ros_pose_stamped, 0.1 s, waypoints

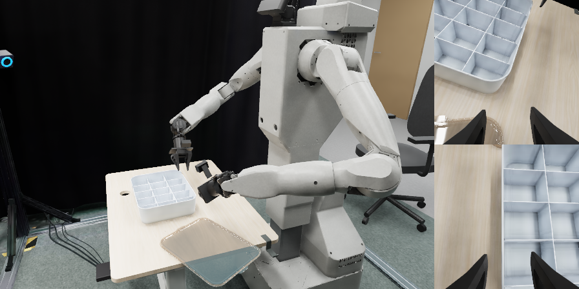R 478 -161 126, 7 65 -76, 99 2 11, 41. L 461 111 141, 13 -83 -54, -93 -30 22, 41. Camera 778 1106 714, -32 -88 -34, -94 35 0
right_pose: {position: {x: 0.4781, y: -0.1610, z: 0.1260}, orientation: {x: -0.643, y: -0.683, z: -0.275, w: 0.210}}
right_gripper: {position: 0.0413}
left_pose: {position: {x: 0.4614, y: 0.1112, z: 0.1413}, orientation: {x: 0.739, y: -0.475, z: 0.318, w: 0.356}}
left_gripper: {position: 0.0414}

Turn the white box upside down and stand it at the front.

right_pose: {position: {x: 0.4779, y: -0.1610, z: 0.1270}, orientation: {x: -0.646, y: -0.680, z: -0.274, w: 0.213}}
right_gripper: {position: 0.0417}
left_pose: {position: {x: 0.4757, y: 0.0633, z: 0.1413}, orientation: {x: 0.730, y: -0.506, z: 0.315, w: 0.335}}
left_gripper: {position: 0.0420}
